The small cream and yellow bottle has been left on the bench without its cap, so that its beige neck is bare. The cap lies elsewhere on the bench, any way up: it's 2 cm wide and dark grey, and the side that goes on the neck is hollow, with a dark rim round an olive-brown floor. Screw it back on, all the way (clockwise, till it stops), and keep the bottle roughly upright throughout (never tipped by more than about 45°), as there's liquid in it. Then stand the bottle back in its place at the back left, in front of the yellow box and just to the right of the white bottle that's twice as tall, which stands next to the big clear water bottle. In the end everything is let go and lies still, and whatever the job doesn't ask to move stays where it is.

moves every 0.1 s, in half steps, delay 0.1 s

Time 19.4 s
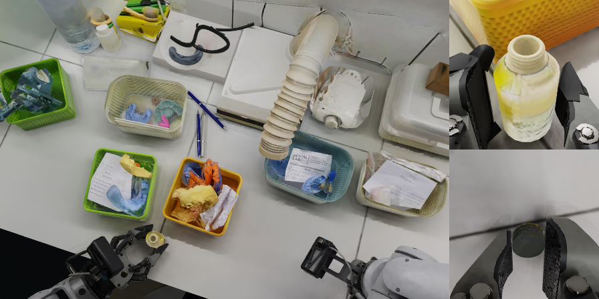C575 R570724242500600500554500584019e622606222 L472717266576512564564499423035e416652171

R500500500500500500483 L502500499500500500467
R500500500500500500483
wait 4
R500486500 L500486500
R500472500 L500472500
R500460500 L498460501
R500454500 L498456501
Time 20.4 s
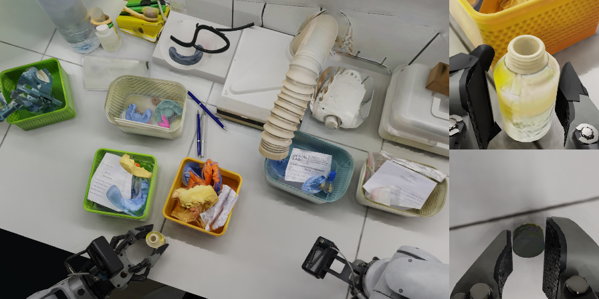C575 R571719242501600500554500584019e623603219 L473712266577512563564499423035e416649168

R498448501 L498450501
R499444503 L498446501
R499440503 L496440501
R498436505e517484460 L496436501
R498458505e512496470 L498460501
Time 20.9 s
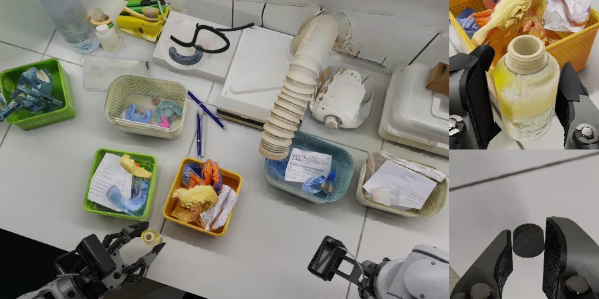C575 R571705242501600500554500584019e626598214 L473698266577512563564499423035e416644164

R497484503 L498486501
hold
hold
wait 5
R492460507504498505490 L508470505503502508490
R483418512509494512490 L517440511505502515490
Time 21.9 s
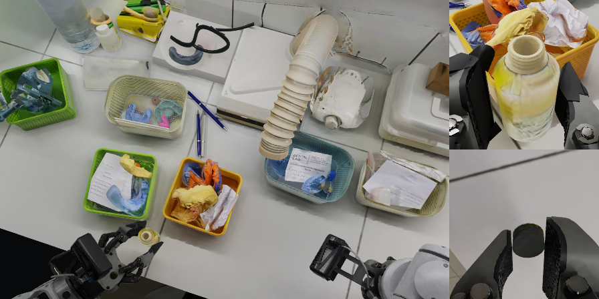C575 R570701242499600500553501585019e627597210 L473696267576514563564500423035e416642162

R474416529511494513490 L528438519509502514490
R470432534510498511490 L534458524507502512490
R469444531508496510490e501496491 L537470525506504511490
R463450533508494510490e498496505 L542474527507504508490
R456454537506496511490 L547482530506502511490
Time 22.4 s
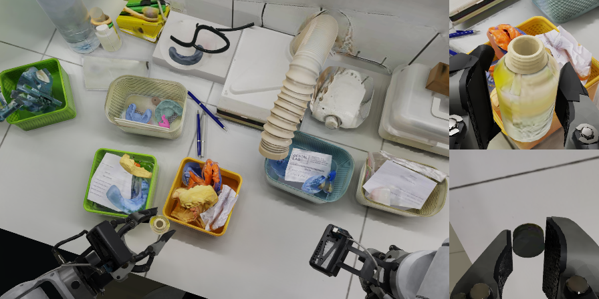C575 R562684249488599507549500587019e628593205 L481686272576520562561512422035e418643161

R458458537505496509490 L547484530506502511490
R456464542507494508490 L549486529508502510490
R450468544508494510490 L551494528506502511490
R449472542507496508490 L550494526505504509490
R449476540507496508490e483504540 L550496526508504510490
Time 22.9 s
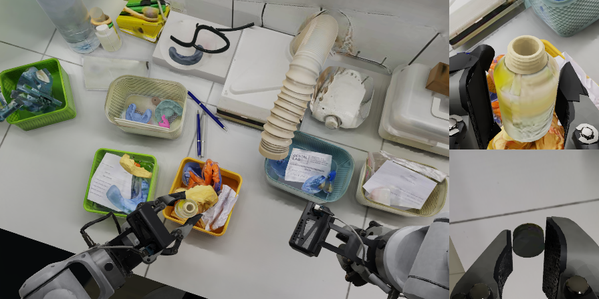C575 R550675258479597511546500589019e625590212 L493685279575525562558522421035e423650166

R443480542508494510490e482508543 L552500526506502511490
R444484540505494509490 L552502521505502509490
R443488538505494509490 L554506519506504511490
R439492542506496511490 L555512516504504511490
R442494538503496509490 L554508514505502509490
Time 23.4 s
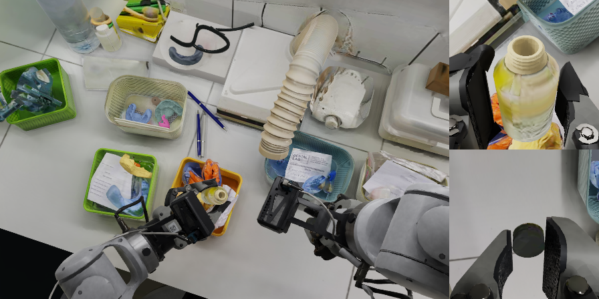C575 R535671269469594516542498591019e619591223 L507687285573531562553533422035e428658173

R444500533505494509490 L543508506505502509490
R447506530505496509490e478524538 L532508499503504509490e500512517
R455508523502496506490e480528533 L523508498503502508490e497508514
R462506518502498506490 L519506499505502507490
R471504515 L515506499502502506490
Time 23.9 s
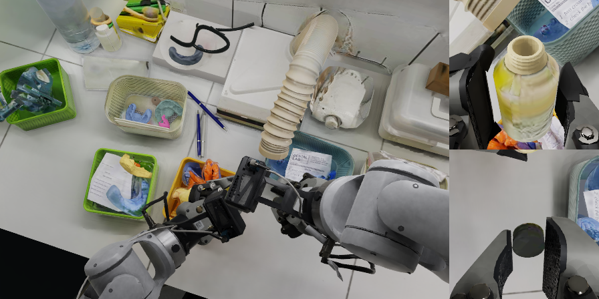C575 R524671275464591518539497592019e615593230 L513688285571534562550538422035e430661176

R478508510501498504490 L506502500
R480508509502496506490
R484508508502498506490
R486508507503498503490
R485508505503498503490
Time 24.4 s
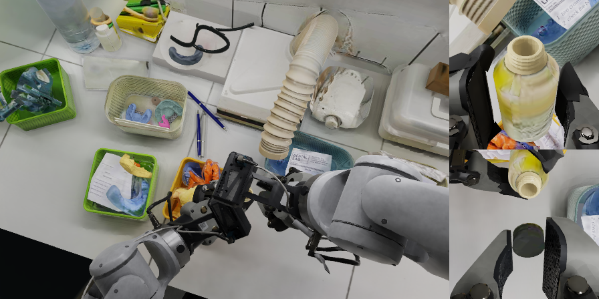C575 R520673277460590519537496593019e613595233 L513688285571534562549539422035e430662177

R485508505
R488508507501498504490
R491506505
R498504501
hold
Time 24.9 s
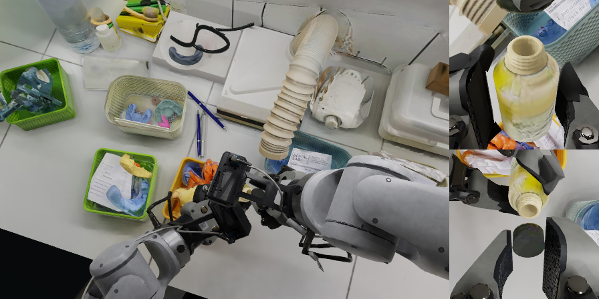C575 R517674278458588520536496593019e611597234 L514688285571534562549539422035e430662177

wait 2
R495510504498504501490
R489520506496508501490
R487524505494508502490
R488522502494508502490
R492514503498506501490
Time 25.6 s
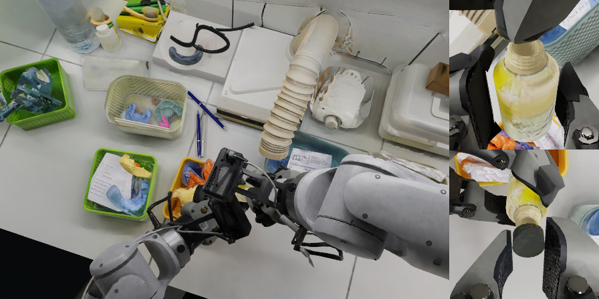C575 R515678279458588520542499591019e610599236 L514688285571534561549539422035e430662177

R494512502
R494510502
R494512502
R492512503
R495506504482538509490
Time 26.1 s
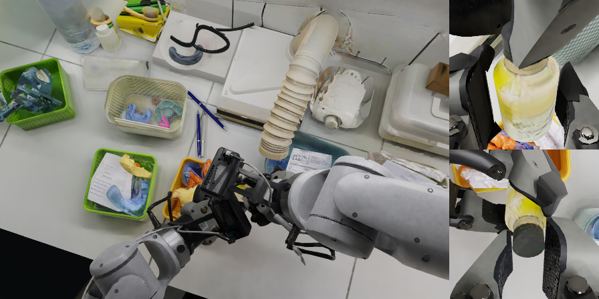C575 R514680280458588520542499591019e609602237 L513688285571534562549539422035e430662177

R499502503462576518490
R498500501457586522490e513568489
R499500503459588521490e512578485
R496502501457588522490
R498502501457588522490
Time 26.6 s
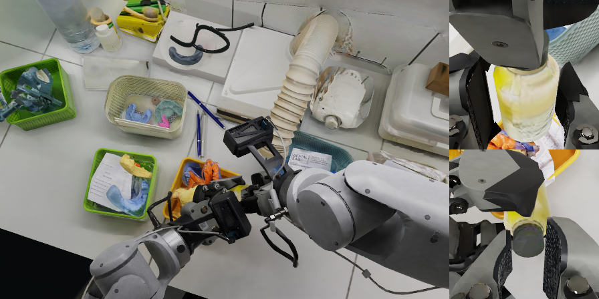C575 R514680280459589520589535529019e611613235 L513689285571535561549539422035e430662177

R497502499457588522490
R497502497457588522490
R501502496454594521490
R502502493446608522490e501504497 L505498496
R503502490437622525490 L507498495
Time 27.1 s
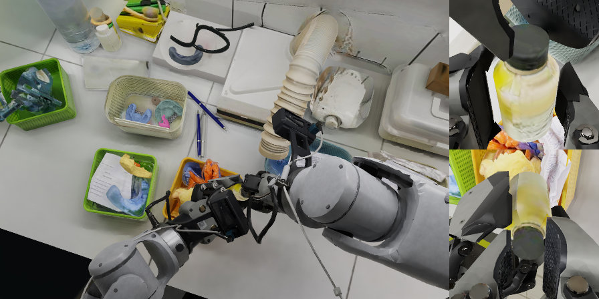C575 R513680282457588521576548456019e611619233 L512689286570535563549540423035e430662177

R503504486429634528490 L509498495
R506504483422644531490e501504497 L510498492
R510506479417648530490e501506497 L515498488499506496490
R512508474414648527490 L518500485499506496490
R514508476420638525490 L517502483497506497490
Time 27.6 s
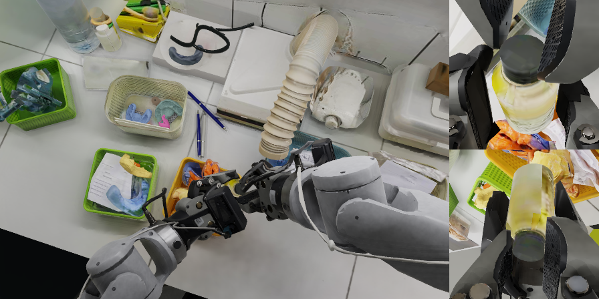C575 R513680282457588521492519402019e611625232 L512688287569534563550541423036e430662177

R506502483434618524490 L515500484497506499490
R498498494449600523490e487570481 L510500488
R494496502457590522490e479582478 L509500490
R493494509460590523490 L507502491
R497494514481552513490 L507500491
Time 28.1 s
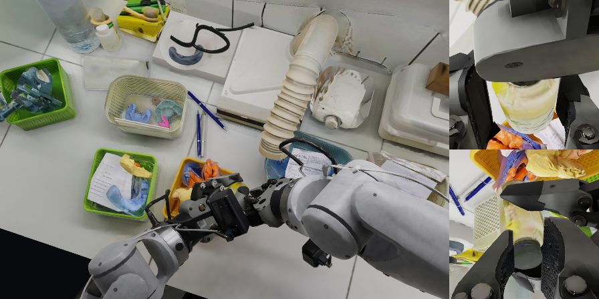C575 R513682279457589516423473443016e609635229 L512688287570534563549540423036e430662177

R501494519501514504490e493520492 L507500491
R503494520505504502490e496514495 L507500491
R503494520505504502490 L507500491
R503494520504504501490 L507500491
R505494519504504501490 L507500491
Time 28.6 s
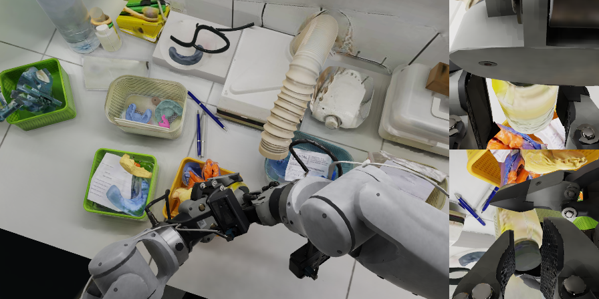C575 R513682279457589516421471447015e607639228 L512688287570534563549540423036e430662177

R505494519504504501490 L507500491
R505494519504504501490 L507500491
R505494519504504501490 L507500491
R505494519504504501490 L507500491
R505494519506504500490 L507500491
R505494519506504500490 L507500491
R505494519504504501490 L507500491
R505494519504504501521 L507500491
R505494519504504501521 L507500491
R504494518504504501516 L507500491
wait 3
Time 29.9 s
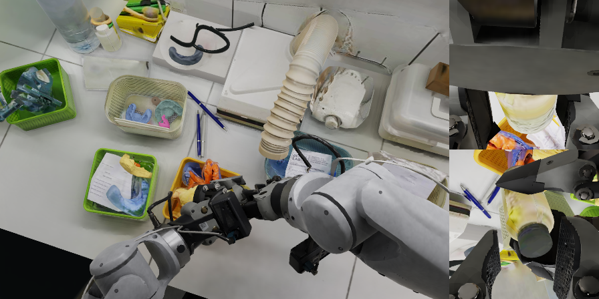C575 R514681281457588519420471448034e608639227 L514688285571534561548540422036e430662177

hold
R506488500
R514474497
R518468496
R520470497e503512486
R515484499e498518488
R499496498
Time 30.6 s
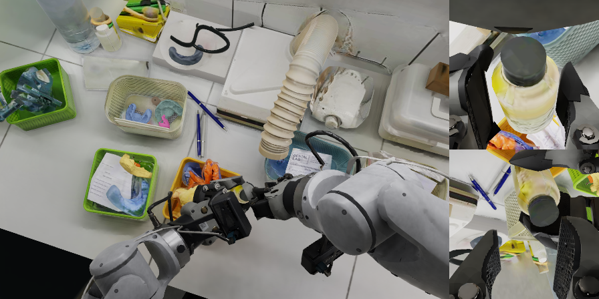C575 R518675281457588519419472448034e609639226 L514688285571534561548540422036e430662177

R496500495
hold
hold
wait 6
R500500500520460491500
R500500500539422484500
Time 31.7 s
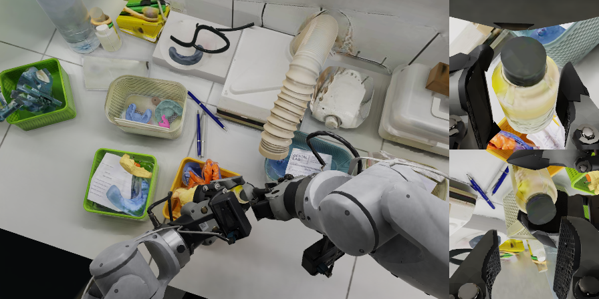C575 R516675281456588519426477436034e609638226 L514688285571534561548540422036e430662177

R505502502544412480500
R505502502543412478500
R505500502543412478500
R506500504544412480500
R506502504544412480500
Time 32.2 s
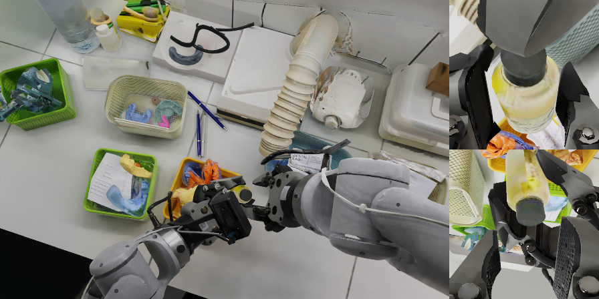C575 R515674279457588518502521402034e611632228 L514688285571534561548540422036e430662177

R508504504544414480500
R505502502544414480500
R504502499541412479500e521384522
R511502500542412476500e516358526
R518502504551400471500e506360521
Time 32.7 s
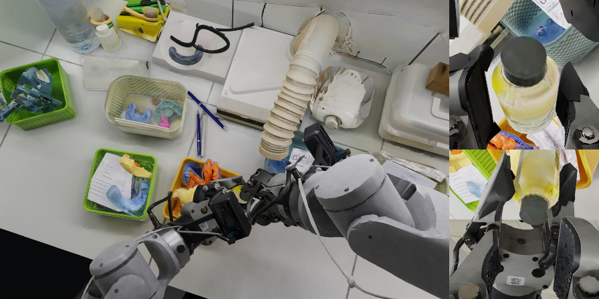C575 R513674279455587520571549449034e613617231 L514688285571534561548540422036e430662177

R522504501556386467500e495364517
R521508494559374464500e486368514
R524510491561368458500e479382512
R531512491563366456500e477400508
R531512493563372456500e479420506
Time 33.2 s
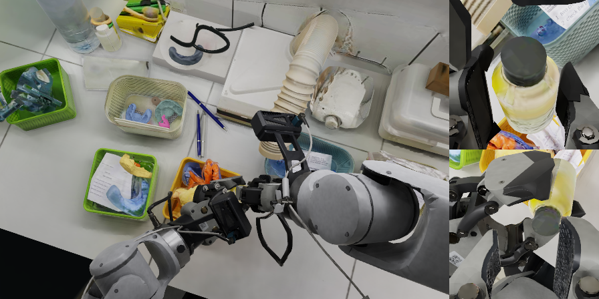C575 R514674278454587520582533546034e611598234 L514688285571534561548540422036e430662177

R526510497558386462500e482442502
R509514501529442479500
R499518504504488494500
R498514505
R498514505
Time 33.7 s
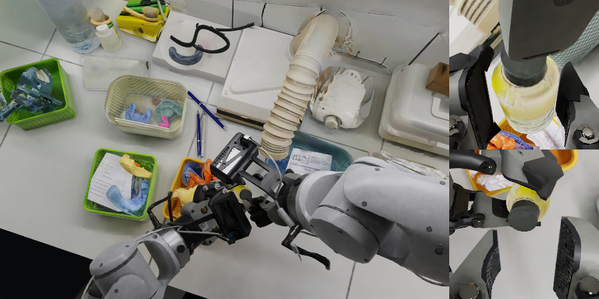C575 R516677278457588520561512579034e608591236 L514688285571534561548540422036e430662177

R496514506
R498516505
R499512504
R499512504
R498514505
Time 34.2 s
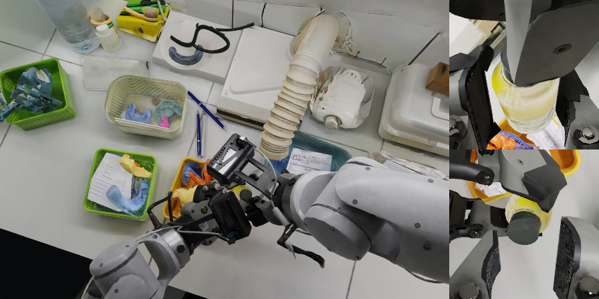C575 R514680279457588520561512579034e606592237 L514688285571534561548540422035e430662177

R499510504
R501504504
R504502505
R503502503
R503502503
R503502503
R503500503
R503500503
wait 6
R500500500500500500466
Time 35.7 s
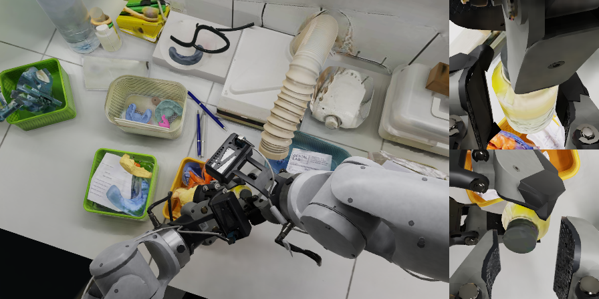C575 R514681279457588520561512578034e606593238 L514688285571534561548540422035e430662177

R500500500500500500466
R503502503502502499479
R505502507502502499482
R504500505502502499482
R504500505502502499482
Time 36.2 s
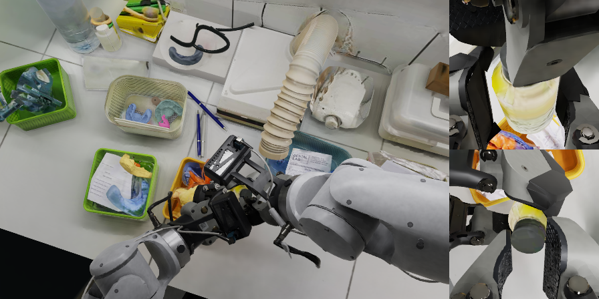C575 R513681278457588519561512579019e606593238 L514688285571534561548540422035e430662177

R504500505
R504500505
R506500504
R506500504
R504500505
R504500505
R504500505
R504500505
R504500505
R504500505
R504500505
R504500505
R504500505
R501502502492516503490
R497502499487530505490
R497500499480544509490
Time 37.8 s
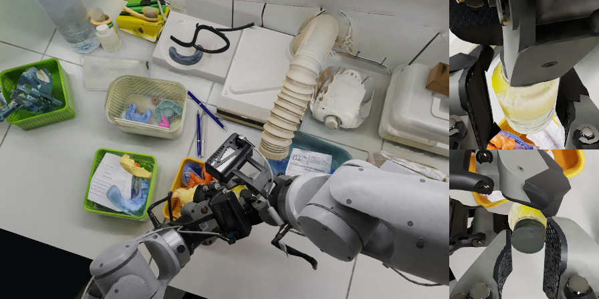C575 R513681278458589520569517571019e606595238 L513689285571535561548540422035e430662177

R497500499475554513490
R497500499471558515490
R497500499469560515490e517564489
R497500499469560515490e517572488
R497500499470562517490
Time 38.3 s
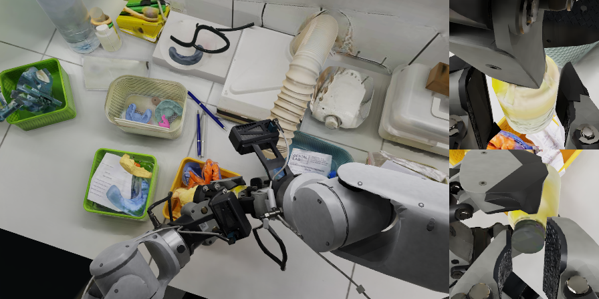C575 R512680278459589520591539513019e609607237 L514689285571535561548539422035e430662177

R496500499470560517490
R495502498471558515490
R495502498471558515490e501518496
R495500498471556515490
R497500497484532508490
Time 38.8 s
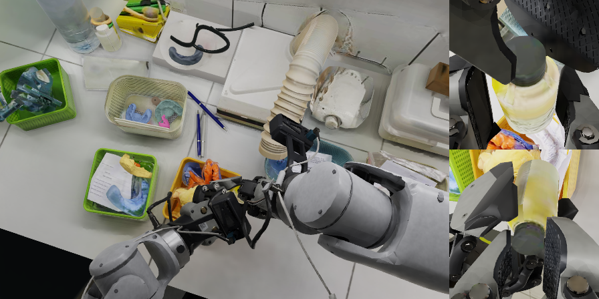C575 R512680279459589519578546457019e610617235 L513689285571535561548539422035e430662177

R496500495495508504490
R496500495
R496500495
R496500495
R497500497
R497500497
R497500497
R497500497
R497500497
R497500497
R497500497
R497500497
R497500497489524506490
R497500497477548513490
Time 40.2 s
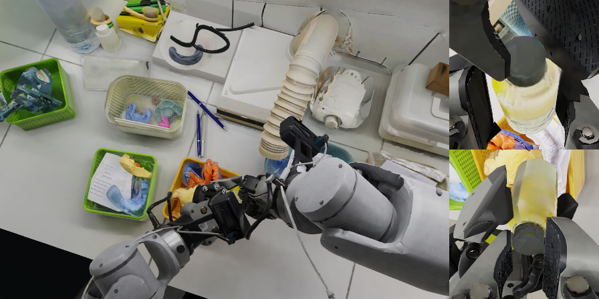C575 R512680280458589520569545443019e611619234 L513689285571535561548540422035e430662177

R497500497473556514490
R497500497471556513490e500478506
R497498497484530508490e500474506
hold
R497498497
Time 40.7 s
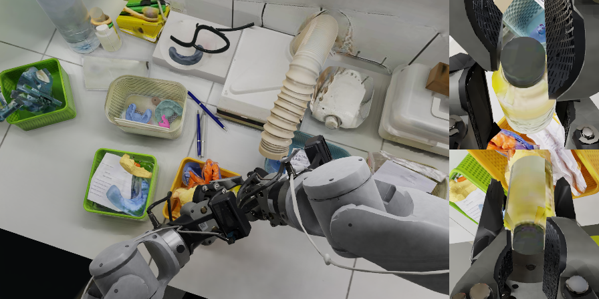C575 R512680280458588519544539419019e610619235 L513689285571535561548540422035e430662177

R497498497
R497498497
R497498497
R497498497
R497500497
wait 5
R499500498501506491490
R500500500505514483490
R499500503506516481490
R499502503505516479490
R499502503496532495490
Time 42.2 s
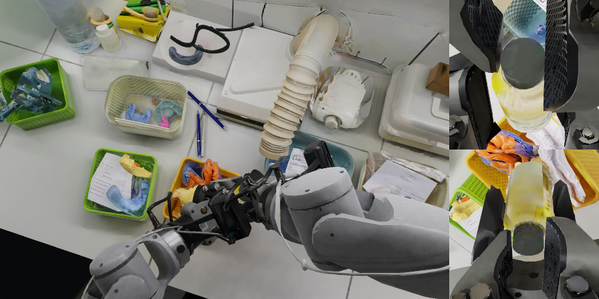C575 R512680280472592526539536415019e607617238 L513689285571535561548540422035e430662177

R498500501489548510490
R500500500485556516490
R501500502483556517490
R501500502489532510490
R501500502497508503490
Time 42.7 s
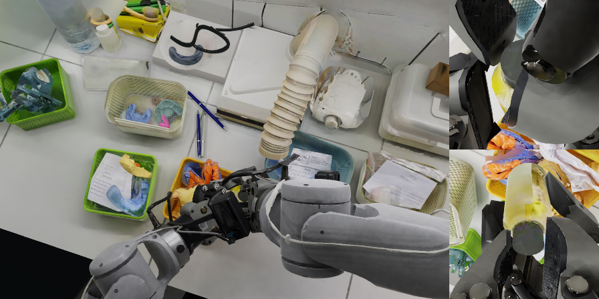C575 R511680280474593527498527404019e605619239 L513689285571535561548540422035e430662177

hold
R501500504
R501500504
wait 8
R501500504500502500514
R501500504500502500513
R501500504500500500510
R502500506
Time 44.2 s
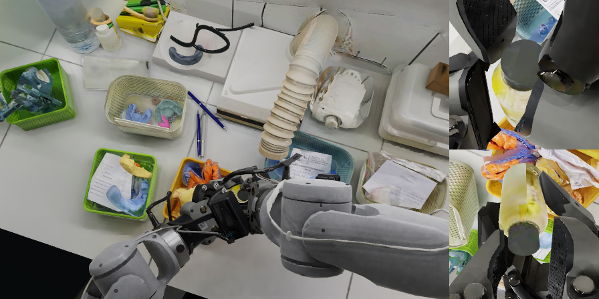C575 R511680280473593526498526404028e606620238 L513689286571535562549540422035e430662177

R502500506
R503500508
R503500508
R508490505497498510500
R514480503494494519500
R519474506493494522500 L501504497
R524474508493496522500 L496508501
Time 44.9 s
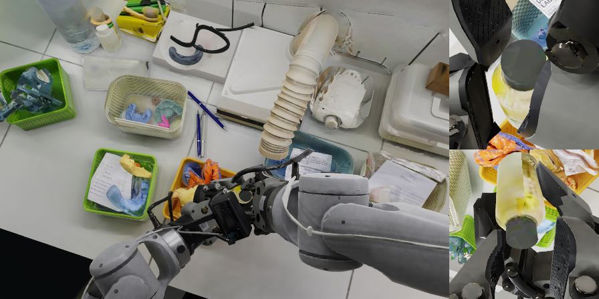C575 R512677279462590520501522403029e610619234 L514688285572534561548539422035e430661176

R545468501496500512500 L467500508497494499490
R564462496 L439494514496488495490
R566454493 L424492515497486497490
R545470501 L452498509498492501490
R549480501 L452498509497492499490
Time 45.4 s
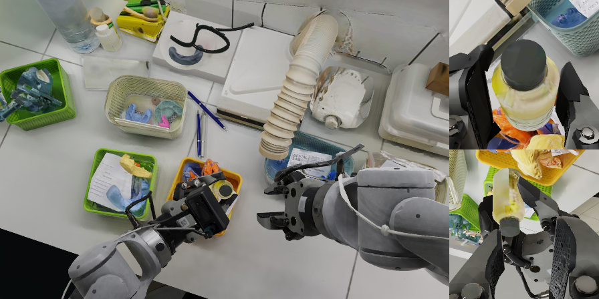C575 R523669275456588517501520402029e620616223 L503685287569532565555535425035e428658173

R565482491e534500447 L438494512497490497490
R578478491e537500433 L424496515497488497490
R554488495 L450498508499492498490
R527496503 L448502508498492501490
R510498505 L434498511497490497490
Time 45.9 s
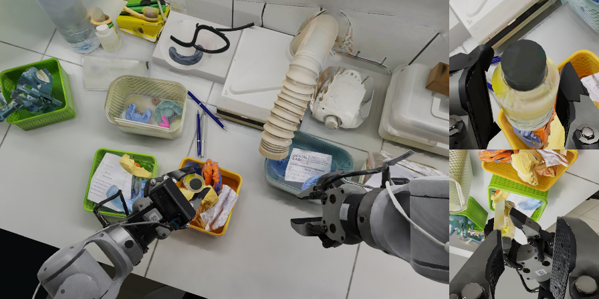C575 R533666273456588518500520402029e625616215 L489683290565530570563530428035e426655169

R507498506 L423496515497486497490
R507500506 L420500514497486497490
R508500505 L420500514497488497490e484486491
R508500505 L422504514495488498490e483488494
R507500506 L422508514495488498490
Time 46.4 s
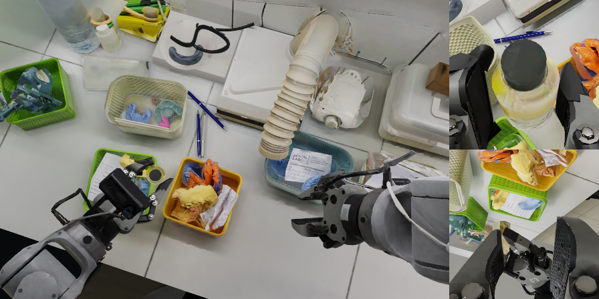C575 R533666273456588518500520402029e625616215 L473682293560529575571525434035e424653167

R507498506 L419508512497486497490
R508498505 L421510512497486497490
R508500505 L423512511495488498490
R507500506 L420514514495488498490
R507498506 L420514514495486498490
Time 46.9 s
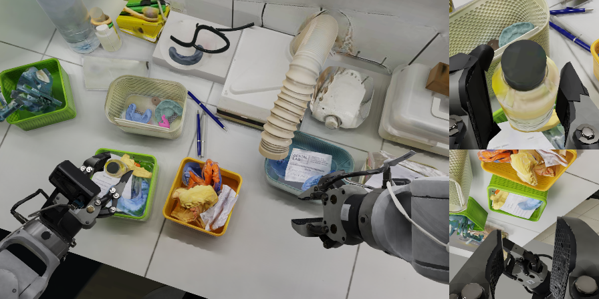C575 R533666273456588518500520402029e625616214 L455683296553529580579519441035e422652167

R508498505 L422518514496486495490
R508500505 L424522513496488495490
R507500506 L424522513495488498490
R507498506 L426526512497486497490
R507498506 L428532512497486497490e477500513
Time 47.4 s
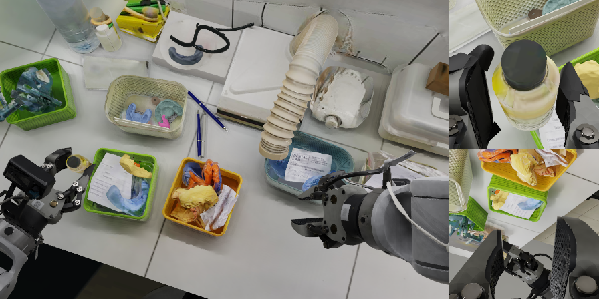C575 R533666273456588518500520402029e625616214 L435688299545528585586512451035e419652169

R508500505 L429536511494488496490e473500514
R508500505 L436542511494490496490
R507498506 L438550512496488495490
R507498506 L444552510496486495490
R507500506 L453560506497486497490
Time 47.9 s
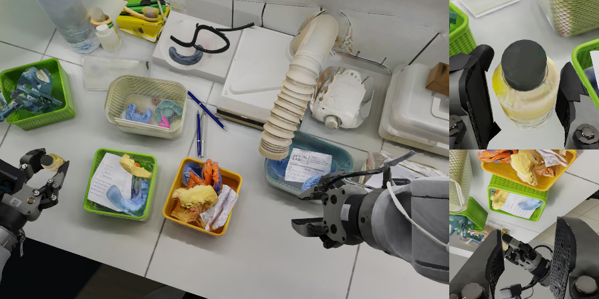C575 R533666273456588518500520402029e625616214 L422698302538529588591506459035e417654173

R508500505 L463562505497488497490
R508498505 L474558503494490496490
R507500506 L480542503497492497490
R507500506 L488536502
R507498506 L492534501
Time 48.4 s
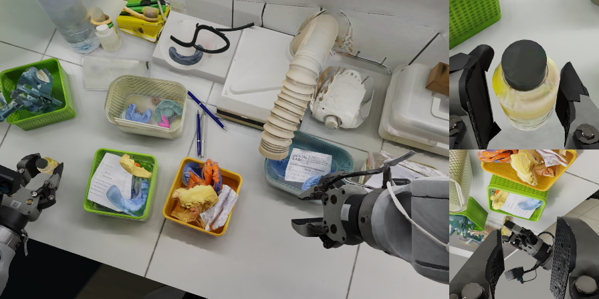C575 R533666273456588518500520402030e625616214 L416711303532529590594502466035e418658177

R508498505 L492528501
R508500505 L492522501
R507500506 L492518501
R507498506 L494516500
R507498506 L494514500
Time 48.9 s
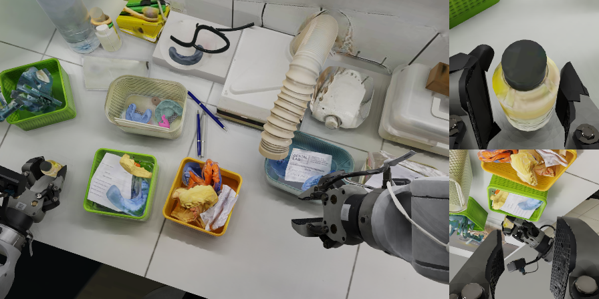C575 R533666273456588518500520402030e625616214 L416715303532529590594502466035e418659179

R508500505 L494516500
R508500505 L494516500
R507498506 L494512500
R507500506 L494506500
R507500506 L494502500
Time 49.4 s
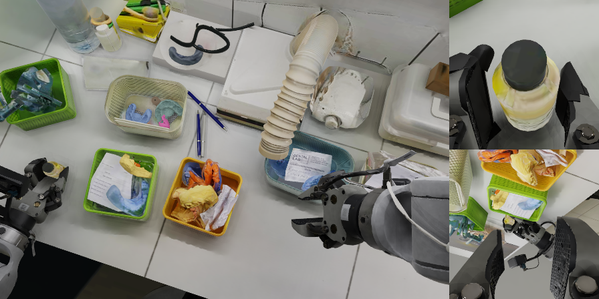C575 R533666273456588518500520402030e625616214 L416718303532529590594502466035e418659180

R508498505 L494502500
R508498505 L494502500
R507500506 L494502500
R507500506 L494502500
R507498506 L496502499
R508500505
R508500505
R507498506
R507500506
R507500506
R508498505
R508500505 L500502500500500500514
R507500506 L500502500500500500514
R507498506 L500502500500500500512
R507498506
